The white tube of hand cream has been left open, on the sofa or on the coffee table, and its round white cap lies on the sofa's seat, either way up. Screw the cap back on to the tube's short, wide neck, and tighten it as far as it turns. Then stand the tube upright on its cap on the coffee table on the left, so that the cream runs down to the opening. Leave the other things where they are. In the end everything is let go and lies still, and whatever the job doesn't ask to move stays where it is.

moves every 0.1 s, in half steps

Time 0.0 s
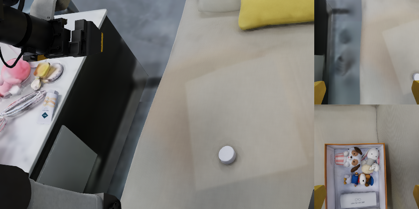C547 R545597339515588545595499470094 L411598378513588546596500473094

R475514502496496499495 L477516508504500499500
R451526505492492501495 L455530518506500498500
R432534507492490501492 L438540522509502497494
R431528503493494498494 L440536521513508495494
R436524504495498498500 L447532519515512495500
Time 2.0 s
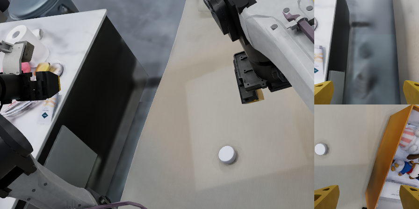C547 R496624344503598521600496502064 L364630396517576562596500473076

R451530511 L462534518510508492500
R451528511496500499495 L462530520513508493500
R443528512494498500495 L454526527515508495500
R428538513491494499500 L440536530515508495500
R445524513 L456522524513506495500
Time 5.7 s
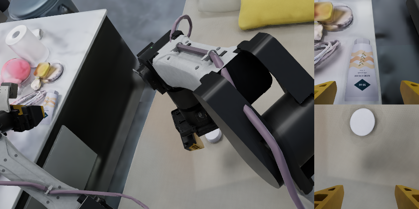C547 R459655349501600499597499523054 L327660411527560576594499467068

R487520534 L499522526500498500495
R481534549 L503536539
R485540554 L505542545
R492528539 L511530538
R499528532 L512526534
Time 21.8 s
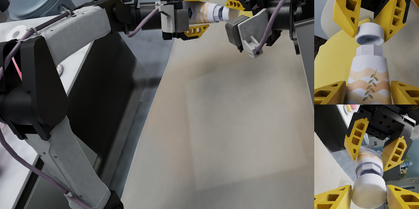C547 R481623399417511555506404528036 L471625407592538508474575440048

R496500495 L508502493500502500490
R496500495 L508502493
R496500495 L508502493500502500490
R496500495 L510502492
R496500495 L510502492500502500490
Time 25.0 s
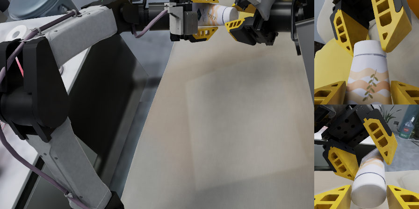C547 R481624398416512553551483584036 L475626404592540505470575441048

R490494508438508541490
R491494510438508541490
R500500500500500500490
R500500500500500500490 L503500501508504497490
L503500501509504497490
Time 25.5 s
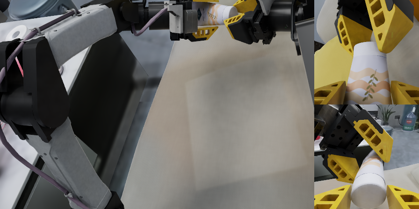C547 R481624398416511554554499584036 L475625404592540504471574440048

hold
L498504501
R497504499495500504490 L497506499
R497504499492504507490 L497506499
R497506499487506511490 L497508499
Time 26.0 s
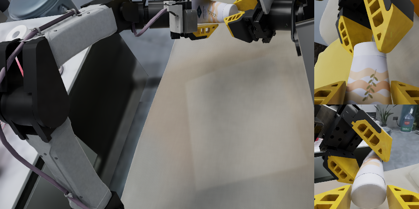C547 R482623398417510555555500583036 L476624404592538504471576442047

R497508499481508513490 L497510499
R498506501479508514490 L497508499
R498504501479508512490 L498506501
R499502503479506512490 L499504503
R499502503481506511490 L499502503
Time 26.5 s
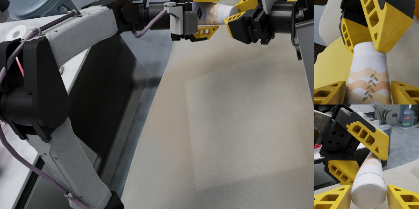C547 R482624398418509556557513581036 L476625403592538503471576442047

R497502503481506513490 L497502503
R497502503481506513490 L497502503
R497502503479506514490 L499502503
R497502503479504512490 L497502503
R497502503481504511490 L497502503
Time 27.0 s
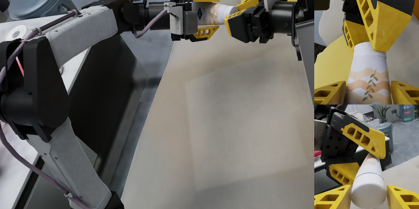C547 R482624398418509556556526578036 L476625403592538503471576441047

R497502503481504511490 L499502503
R497500503481504513490
R497500503479504514490
R497500503479504514490
R497500503479504514490
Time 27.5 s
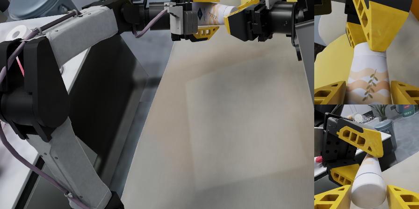C547 R482624398418510556555538574036 L476625403592538503471575441047

R497500503481504513490
R497500503481504513490
R497500503481504513490
R497500503479504514490
R496500501479504514490
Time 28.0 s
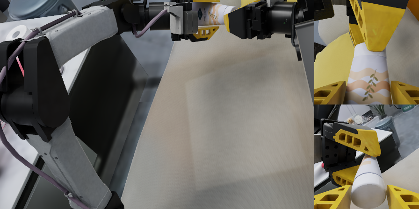C547 R482624398418510556553549569036 L476625403592538503471575440047

R496500501479504514490
R496500501479504514490
R496500501479504514490
R496500501479504514490
R496500501479504514490
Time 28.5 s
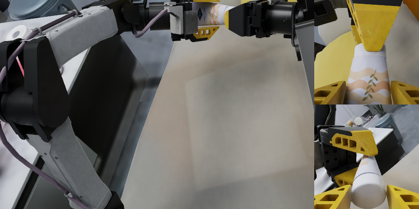C547 R482624398418510557550560562036 L476625403592538503471575440047

R496500501479502514490
R496500501479502514490
R496500501479502514490
R496500501479502514490
R496500501479502514490
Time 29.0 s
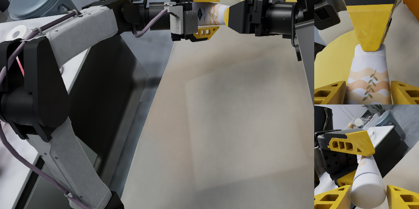C547 R482624398418510557546570555036 L476625403592538503471575440047

R496500501479502514490
R496500501479502514490
R496500501477502514490
R496498501477502514490
R496498501478502516490
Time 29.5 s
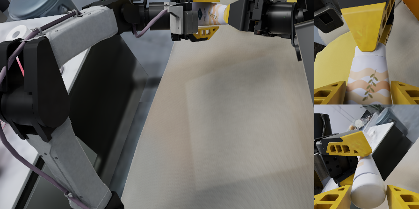C547 R482624398418510557542578546036 L476625404592538503471575440047

R496498501478502516490
R496498501477502514490
R496500501479502514490
R496498501478502516490
R496498501478502516490
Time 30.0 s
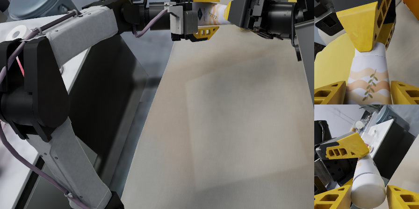C547 R481624398418510557536585537036 L476625404592538503471575440047

R496498501478502516490
R496500499483502512490
R496500499488500508490
R496500499491500505490
R496498501493500505490
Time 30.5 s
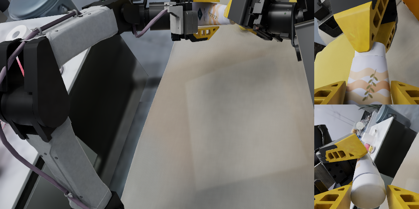C547 R481624398418510557533589532036 L476625404592538503471575440047

R496498501493500505490
R496498501495500504490
R500500500500500500490
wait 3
R500500500495500504490
R500500500490500508490
R500500500484502510490
R500500500500500500490
hold
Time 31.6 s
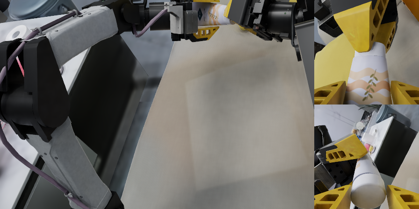C547 R481624398418510557533589531036 L476625403592538503471574440047

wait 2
R500500500500500500522
R500500500500500500522
R500500500500500500519
R510500505505504496500
R515502507505506496500 L498500501492498501490
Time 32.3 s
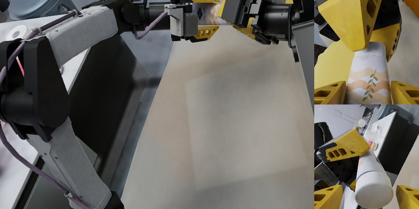C547 R479624397417510555530591529057 L476625404592538504470577444047

R515500507505506496500 L498500501492498501490
R527496499505506496500 L472494512492498501490
R536488487505504496500 L447490523494496500490
R546478480503504497500 L426482530500488506490
R544468474 L411482531505480513490
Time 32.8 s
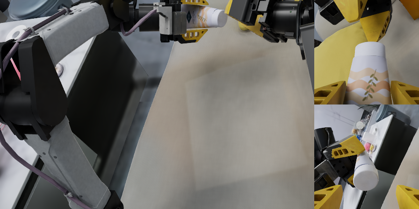C547 R484622395418511557531591528057 L468626405590542504470571436047

R531470474506498498500 L427482522506482517490
R526474476506498498500 L427470515511478519490
R524480477 L417456512514476523490
R521484480 L423456510512476521490
R514490486 L418464508511474524490
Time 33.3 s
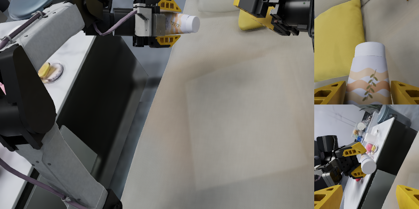C547 R489617392419510557532590530057 L453624406582555516470565431047

R507496491 L413472507507474527490
R504502492 L420472507507476525490
R504502494 L416470508507474525490
R504502494 L413468505506474528490
R504502494 L418468503507476525490
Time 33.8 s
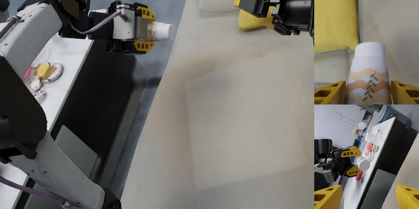C547 R489616392418510557532590530057 L438623405568568526471558423047

R505502496 L415466505507476527490
R503500497 L410466502506474530490
L416468502505476526490
L412468503504476528490
L406468499502474529490
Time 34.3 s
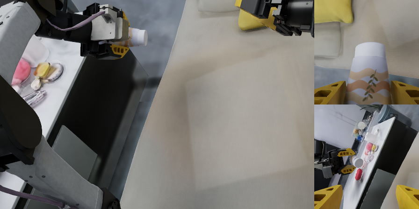C547 R490617391418510557532590531057 L423621404552579533475551418047

L413470501504476528490
L411470500502476531490
L405470495501474532490
L412470497502476529490
L408474497500476530490
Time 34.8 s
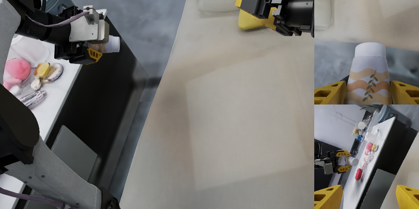C547 R490617391418510557532590531057 L407618404532587536480544412047

L404476493496474531490
L409480496497476529490
L406490497494474530490
L401498495490474531490
L406502497489476529490
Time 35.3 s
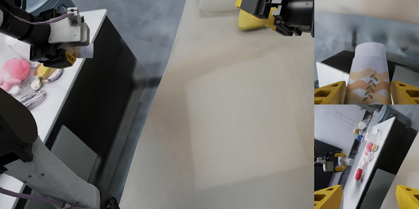C547 R490617391418510557532590531057 L392615402512592537486538409047

L403508496487474530490
L398510494487472530490
L404510493487474528490
L402514492485472531490
L399516491485472531490
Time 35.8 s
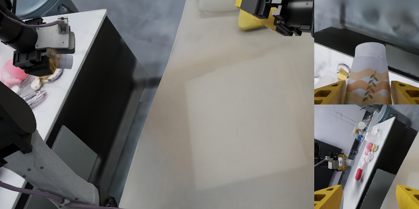C547 R490617391418510557532590531057 L376618402491595530493530405047

L406516491487474528490
L401518490485472531490
L400520493486472533490
L405520495487474530490
L402524494486472533490
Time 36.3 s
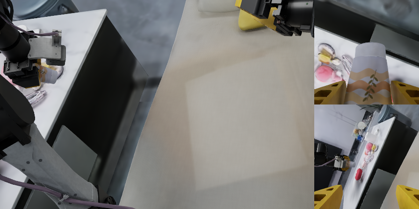C547 R490617391418510557532590531057 L361623401474595519503521402047

L398524494485472535490
L404522493486474533490
L401524490484472533490
L399524489482472534490
L403522490484474533490
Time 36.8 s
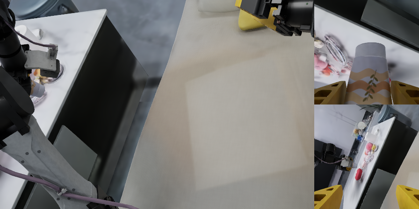C547 R490617391418510557532590531057 L346630401457590505513512402047

L400526489482474534490
L400524487482474534490
L405522489482476534490
L405528485480474535490
L406532487479474537490
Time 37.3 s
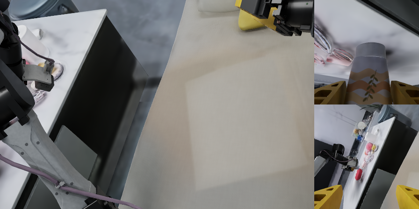C547 R490617391418510557532590531057 L331638400443582489524504403047

L410530485480476535490
L416538483485482529490
L418544484491486522490
L426548484493490515490
L445546477486494509490
